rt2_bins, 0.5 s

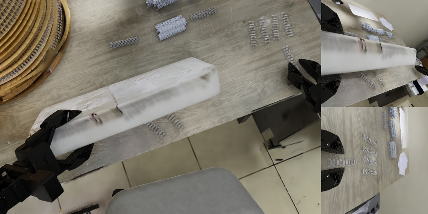R 506 -343 26, 84 27 -47, 31 -95 -1, 28. L 302 209 149, 65 -54 -53, -74 -29 -61, 72. Camera 143 4 869, 27 4 -96, 1 -100 -4

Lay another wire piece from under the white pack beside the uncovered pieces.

0 60 214 134 128 127 200 178 128 128 128 128 128 128 131
